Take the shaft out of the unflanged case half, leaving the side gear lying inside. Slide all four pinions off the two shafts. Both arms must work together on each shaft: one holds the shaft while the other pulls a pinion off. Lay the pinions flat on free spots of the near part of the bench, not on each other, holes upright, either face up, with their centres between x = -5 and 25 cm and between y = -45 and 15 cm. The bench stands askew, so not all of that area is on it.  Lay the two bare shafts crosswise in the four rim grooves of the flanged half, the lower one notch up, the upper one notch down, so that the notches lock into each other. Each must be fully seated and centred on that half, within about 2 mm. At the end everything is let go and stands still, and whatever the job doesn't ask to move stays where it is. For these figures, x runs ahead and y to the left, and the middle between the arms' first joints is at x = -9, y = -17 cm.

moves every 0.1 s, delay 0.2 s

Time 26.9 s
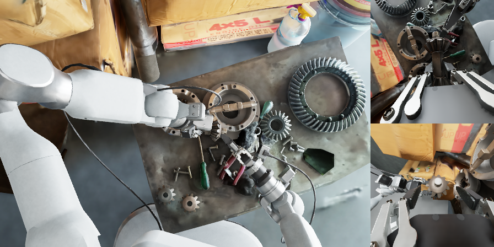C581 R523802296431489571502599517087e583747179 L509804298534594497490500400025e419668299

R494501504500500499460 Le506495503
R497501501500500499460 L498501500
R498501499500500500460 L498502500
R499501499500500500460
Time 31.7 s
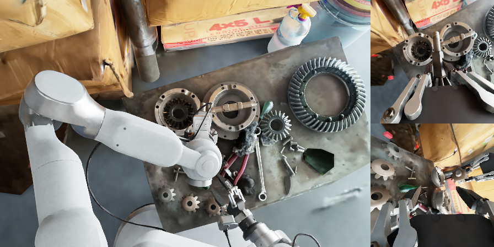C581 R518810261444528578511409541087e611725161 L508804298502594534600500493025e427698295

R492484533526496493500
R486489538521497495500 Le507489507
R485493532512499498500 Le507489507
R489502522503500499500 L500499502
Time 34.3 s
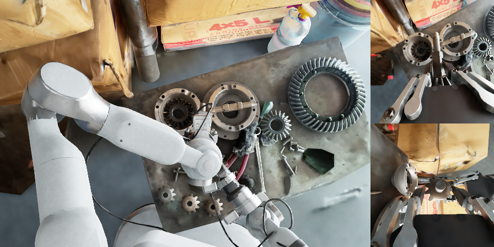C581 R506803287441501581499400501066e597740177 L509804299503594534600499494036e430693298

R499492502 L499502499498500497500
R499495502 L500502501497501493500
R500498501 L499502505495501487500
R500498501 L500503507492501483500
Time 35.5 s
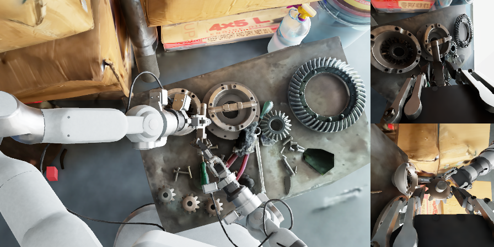C581 R506801288441500581500400500066e597740176 L512806304554583512584446493041e399688282

L499500502500499499471
L499500501500499500478
R500500493 L499499501500499500478
R499500485 L500498501500500500478
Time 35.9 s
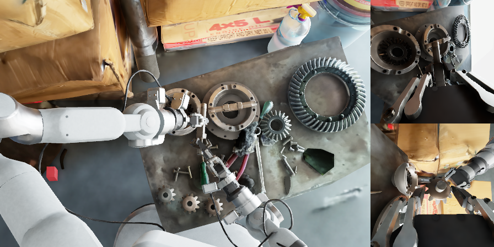C581 R506801288441500581500400500066e597740176 L512806304555583511583445494023e399688281

R498501478 L499499501
R498502475 L499499502
R498503473
R499503473 L499500502
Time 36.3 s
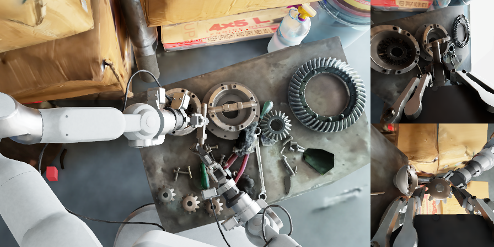C581 R505801281442499581501400499066e598739173 L512805304555583511583445494023e399688281

R496509476493501501490
R494515479486503504490
R489522490477505507490 L505500504500499502490
R486528501470507510490 L509501507500498504490
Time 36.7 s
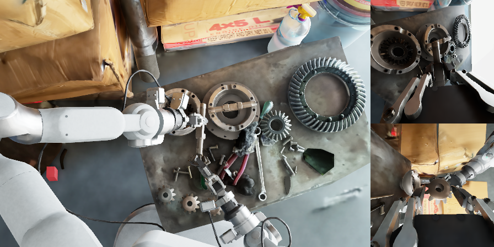C581 R504802273444504583504400508066e598737168 L511806304555583511584446494023e400688282

R485524508470508511490 L518501512501497507490
R483522508470508511490 L521503516501496510490
R484524507470508511490 L529504520501495512490
R484523508470508511490 L531507525501494515490
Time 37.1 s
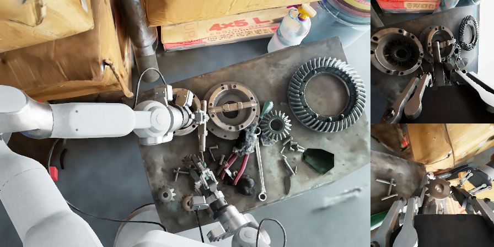C581 R498814276451534580522416549066e593739165 L514808308543589514590456499023e408691287

R485524509470508511490 L534507528501493516490e563520523
R486523511470508511490e472514510 L533507530502493517490e568521518
R487524511470508511490e470515516 L531509526501493516490
R488526510470509511490 L528511523501494514490
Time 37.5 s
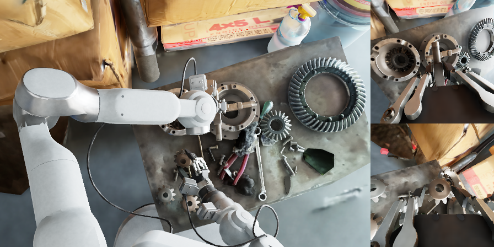C581 R492824280452560565542451576065e584744168 L525812319518597518598481508023e431696296

R489535509470508510490 L521512521502495511490
R488540508471508509490 L515512517501495509490e541518494
R495541504482504505490 L507517509500497506490e524521490
R500539499494500501490e496503522 L505521502
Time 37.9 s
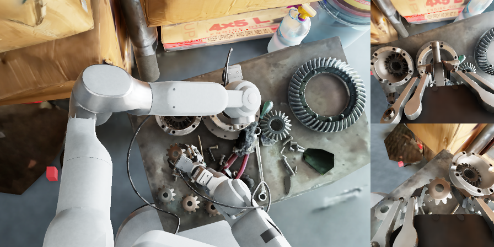C581 R486836285449575542558494581065e573749178 L533817327499598521599498514023e452702298

R503533492497499499490e504500514 L502518499
R501523491 L502512499
R500513493 L502506498
R499507493 L502502498
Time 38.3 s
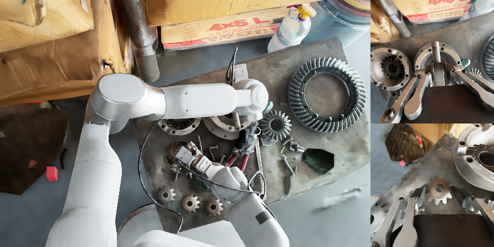C581 R486846286449576539559498581065e570751186 L534823328497598520599500516023e458707296

R498504494 L503500498
R498503494 L503500498
R498503494 L503500499
R498503494
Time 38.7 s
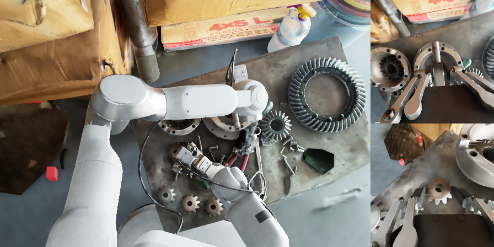C581 R487847286449576539559498581065e570751186 L534824327497598520599500516023e458707295

R499503495
R500502497
R500502498
R500501498
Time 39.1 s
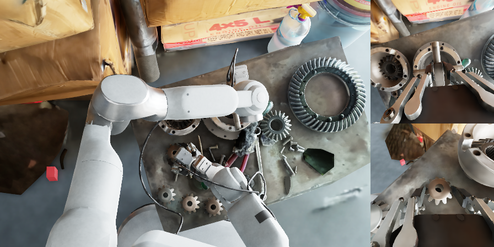C581 R486848285448576538558499581065e570751186 L535824327497598520599500516023e458707295

R501501498
R501502498
R500501498
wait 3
R501501499500500500523 L500504499501500500490
R501501499500500500523 L501508498503500500490
R502494499500500500520 L500511497
R503486499500500500507 L499511497
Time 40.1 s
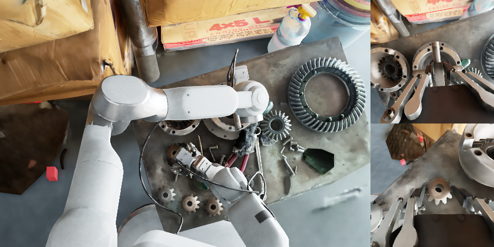C581 R486848285448576538558499581074e570750186 L535825327497598521599499515023e459708295

R504475499e519496496 L498510501
R505468499e522495494 L498510501
R504472501 L499510500e501511493
R500478502 L499509500e500511492
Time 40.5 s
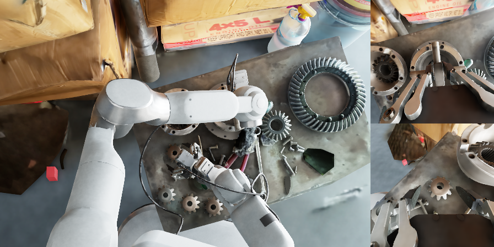C581 R489841282449577537558500581087e574749184 L535829327497597523599499516023e460711293

R500489501 L498505498
R501495502
R501498502
R501499502
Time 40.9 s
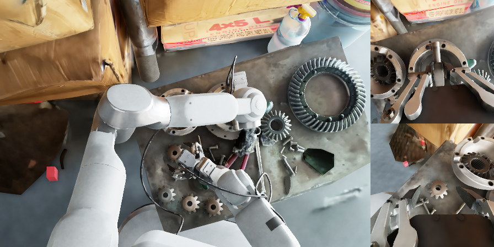C581 R488836282448577538558499582087e578749183 L535832327497597523599499515022e460713292

R501499503
R501499503
R501499502
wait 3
L499501501
L499501502
L499501501
hold
hold
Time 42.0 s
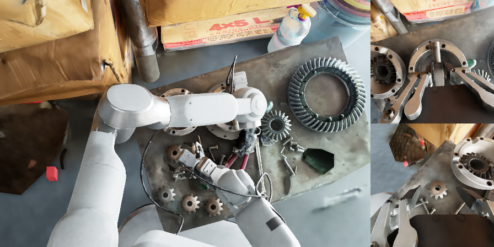C581 R488835283448577538558499581087e578748182 L535832327497597523599499516022e460713292

hold
R504498499 L500501500500501500516
R508495497 L500500500500501500516
R513493494 L499494500500500500513
R515492492 L499489500500500501505
R520488490 L500482500
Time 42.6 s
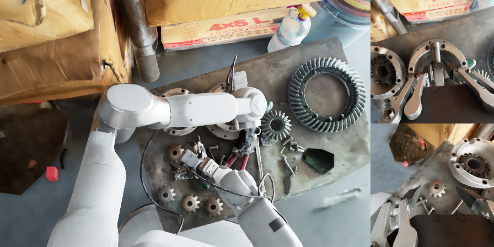C581 R491834282448576538558499581087e580748181 L535831327497597523599499515034e460713292

R524485488 L501478499e490496503
R527483487 L490469497e475493504
R528482487 L481462494
R529481487 L463470491
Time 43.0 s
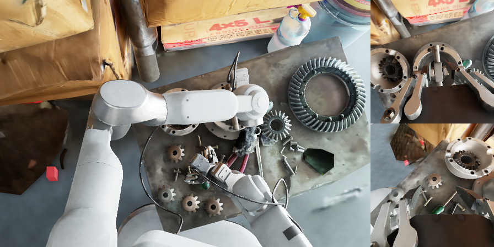C581 R501828278448576538558499581087e588744175 L533822327496597523599500515037e453710293

R529481487 L451480488
R526483487 L440487484
R524484488 L442487484
R519487490 L447487485e445489484
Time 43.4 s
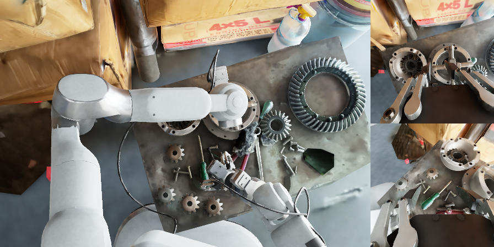C581 R513821272448577538558499581087e598738169 L513812324496597523599500516037e434704293

R515490493 L451488486e449489481
R510493493 L465492487
R509494494 L478495491
R505497496 L492498494
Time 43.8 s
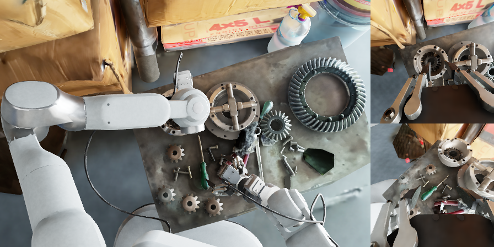C581 R520816270448576538558499581087e603733165 L493807320496597523599500516037e415699289

R502499499 L497500496
L500501497
L500501497
L500501498
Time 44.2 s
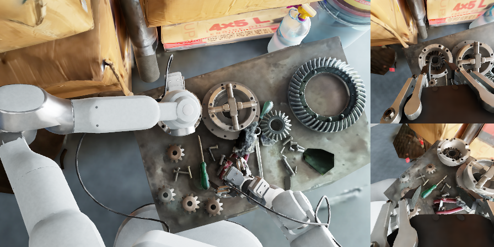C581 R521815269448577538558499581087e604732164 L491806319497597523599500515037e411698287

L500501498
L500501498
hold
hold
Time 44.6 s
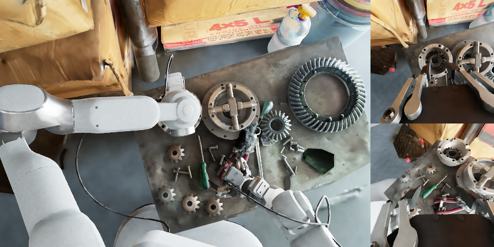C581 R521815269448577538558499581087e604732164 L491806319497597523599500515037e411698287

hold
hold
hold
hold
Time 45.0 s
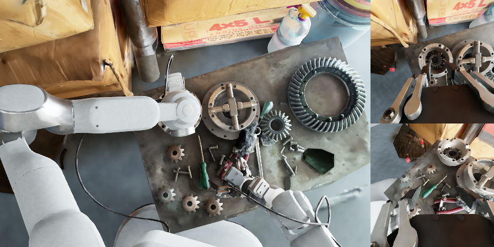C581 R521815269448577538558499581087e604732164 L491807319497597523599500515037e411698287

hold
hold
hold
hold
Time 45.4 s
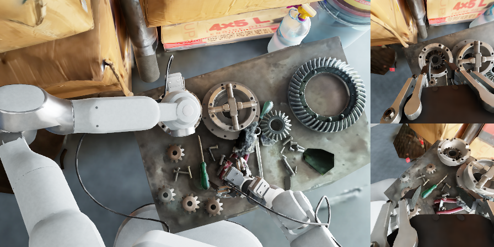C581 R521815269448577538558499581087e604732164 L491807318497597523599500515037e411698287

done
